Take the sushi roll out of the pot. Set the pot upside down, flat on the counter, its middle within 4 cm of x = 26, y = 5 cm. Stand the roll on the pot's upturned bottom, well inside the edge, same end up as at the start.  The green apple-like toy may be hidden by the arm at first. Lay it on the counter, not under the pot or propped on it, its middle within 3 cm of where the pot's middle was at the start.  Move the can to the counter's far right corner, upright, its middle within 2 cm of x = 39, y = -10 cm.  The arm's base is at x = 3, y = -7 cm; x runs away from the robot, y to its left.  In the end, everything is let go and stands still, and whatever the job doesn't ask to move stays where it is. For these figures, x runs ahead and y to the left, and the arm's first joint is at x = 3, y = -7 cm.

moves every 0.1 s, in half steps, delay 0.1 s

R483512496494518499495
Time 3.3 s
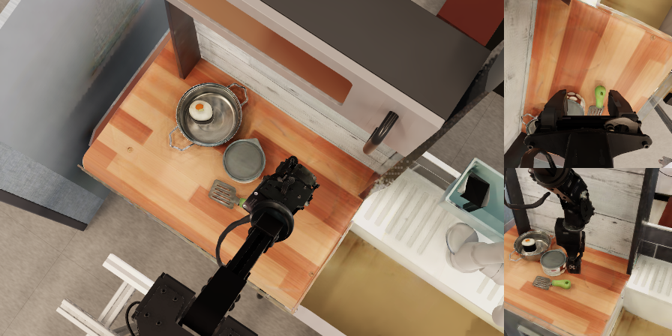C581 R511748279496599510476508403052

R471524495492538499495
R453534498488548498491
R445544497486556498494
R459542497492536499500
R479534497496516499500
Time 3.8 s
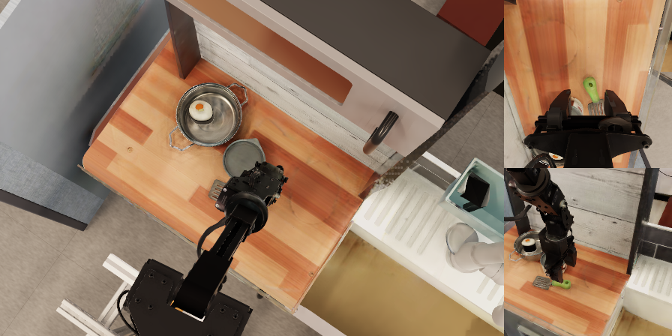C581 R502754277499600501442500418041

R498516500500508500500
R506504503
R507500505
R505500505
R503500506
R503500506
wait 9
R503516506
R505530511502502500500
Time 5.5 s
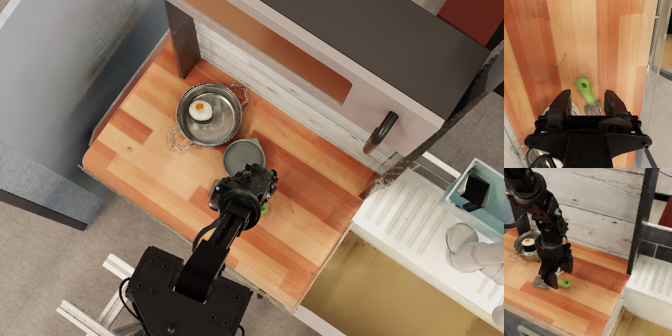C581 R501758276500600499438499421041

R503536506
R502534500500498500500
R499520494
R497504490496502500500
R497498492498502500465
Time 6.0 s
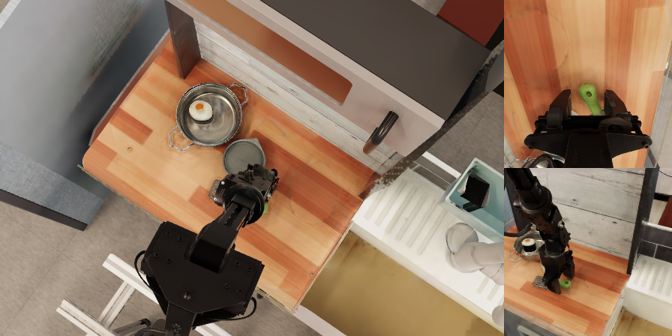C581 R501764278500600500439500421041

R497498494498500500465
R500498496498500500480
R500498498498500500488
R500498496498500500488
R500498498500500500488
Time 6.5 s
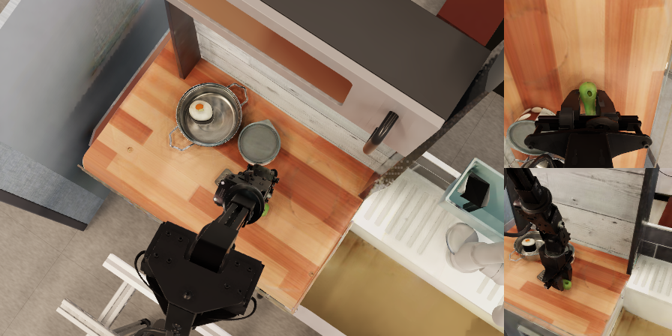C581 R501764278500600500439500421020

hold
hold
R498498496
R498498496
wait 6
R499472494498502500490
R499442492
R546438450500510500490
R595452408502518500490
R589486406502508498490
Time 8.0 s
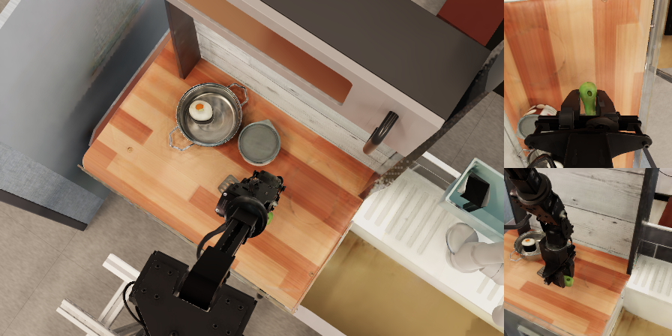C581 R506756271499600499436498423020

R560510430503494496490
R526536463502492498490
R510554483
R505550495
R506536501
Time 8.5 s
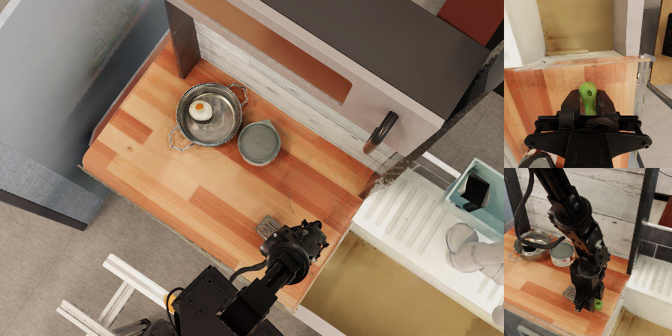C581 R516762258499600499437499422020

R502516504
R499504504
R498500502500498500515
R502500504502498500515
R502500504502500500511
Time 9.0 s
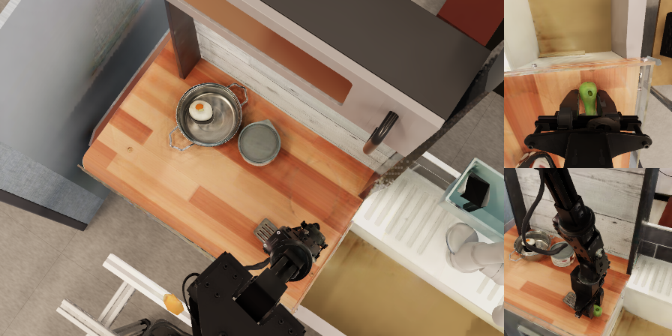C581 R516764258499600499438498422033

R504500503
R505500505
R502500504
hold
R502500504
hold
hold
R502500502
R502500504
R502500504
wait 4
R500474498
R497448494498502500500
R478434551500460498500
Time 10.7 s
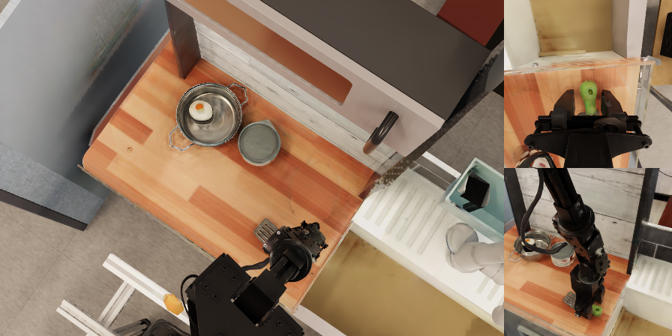C581 R516762259498600499437498422033

R459438606503420496500
R451462627503402496500
R454484615500406498500
R462494603498410500500
R463500595496414500500
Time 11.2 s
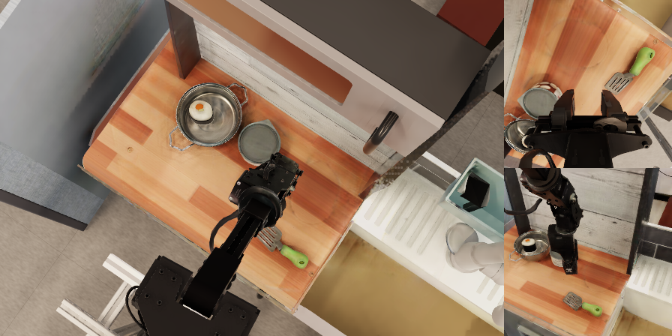C581 R507752282500600501497501400033

R472502584498428500500
R476506569498442500500
R486516548500468498500
R494522535502486498500
R499516512498498500500
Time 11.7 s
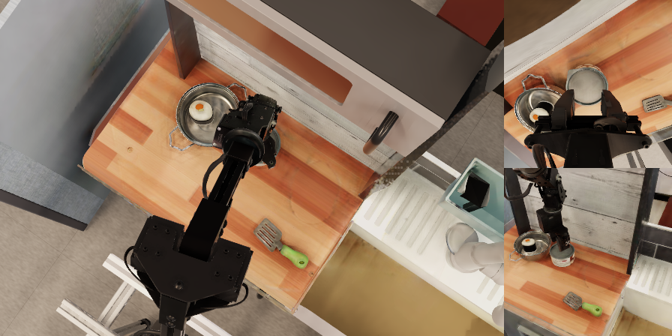C581 R502754300499600500544500410033

R506506497496504500500
R505500495
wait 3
R502518498500496498500
R501538494
R518540486498502500500
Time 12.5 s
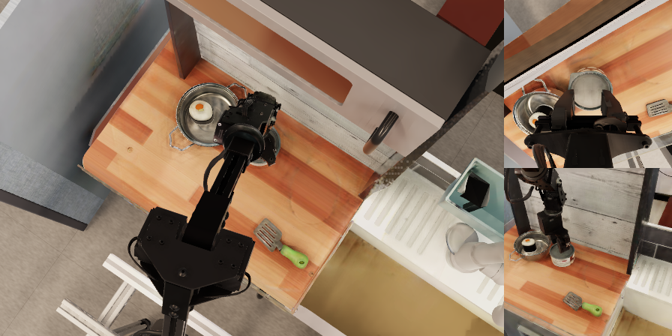C581 R502756300500600500545500411033

R537532477496506500500
R546512478
R551508474500506500500
R549508470
R546508468
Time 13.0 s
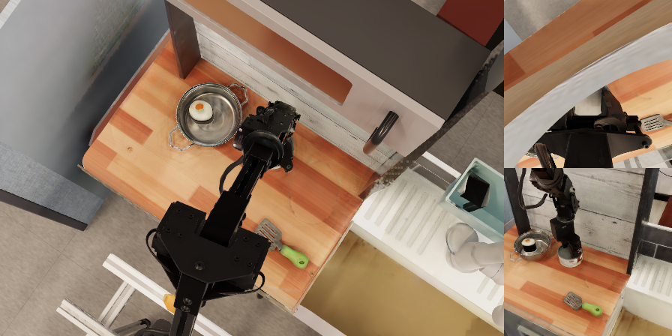C581 R509759298500600502543501410033

R544510468494502501500
R546510466492502503500
R546510466494500503500
R546508466
R544510466
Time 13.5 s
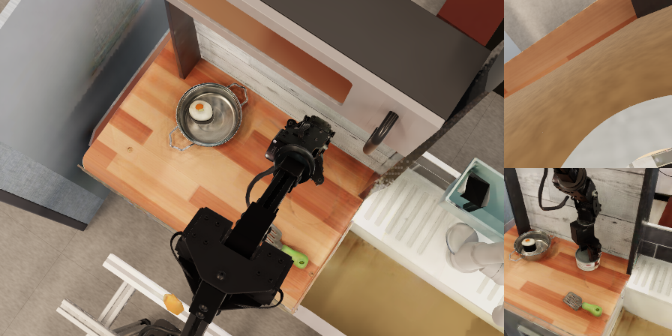C581 R521759293501600502543501410033

R544510466
R542510469
R541510471
R534508480494498503500
R526508485494496503500
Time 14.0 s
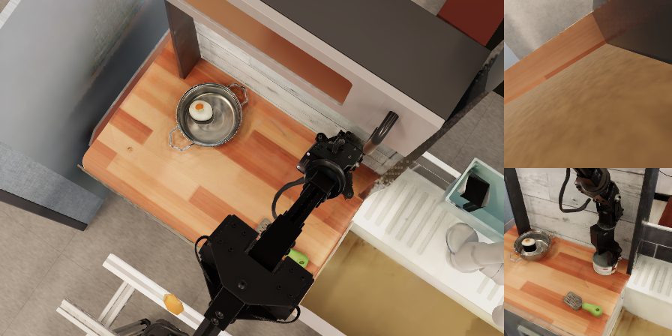C581 R530759289501600502543501410033

R510498487494496503500
R500488482494498503500
R497476488
R499464494
R500472502502500500500
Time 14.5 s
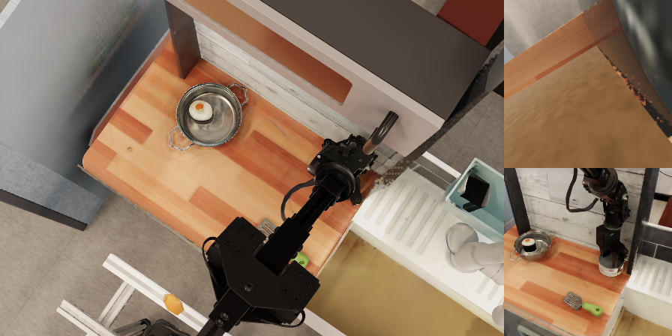C581 R532758286498600498544499410033

R499486510
R497496506
R498496502
R500496500
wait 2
R488472498
R475446497
R429442525500510500500
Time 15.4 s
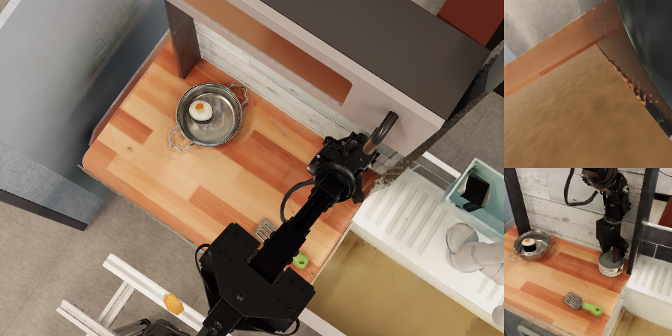C581 R531753286498600498545499410033

R384452553500520500500
R371484562500530500500
R382506557502546500500
R390510552500554500505
R394506553500556500505
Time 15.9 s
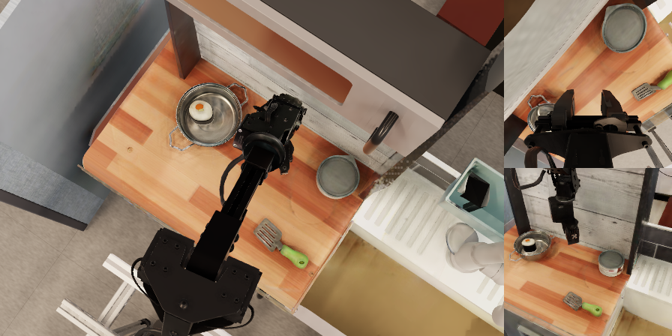C581 R507746297499600498511499401034

R397508551500554500506
R405512546498556500500
R422514538498548500500
R439516530498538500500
R461520523500524502500
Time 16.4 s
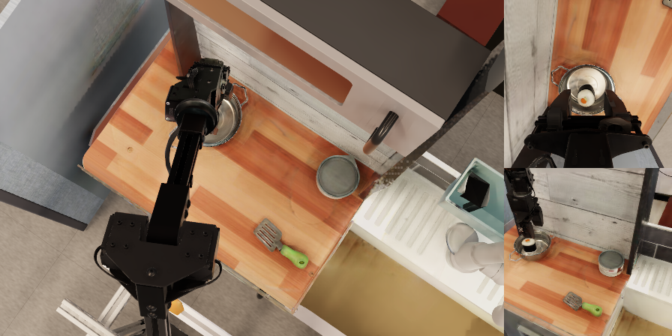C581 R486748309500600501460501408041

R476526519502512502500
R495516507500506500500
R506506497
R506500497
hold
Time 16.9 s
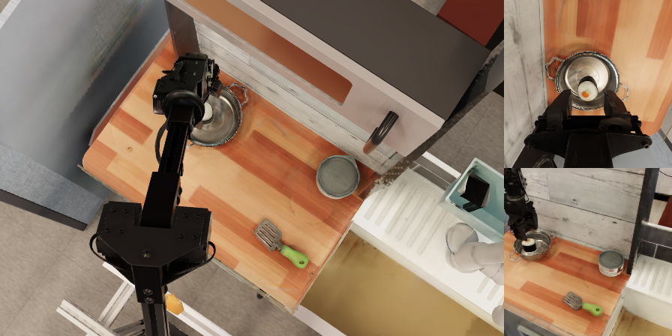C581 R483751311500600499452499412041

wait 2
R492518501
R484538502
R490548499
R493552495
R496540499
R498532500
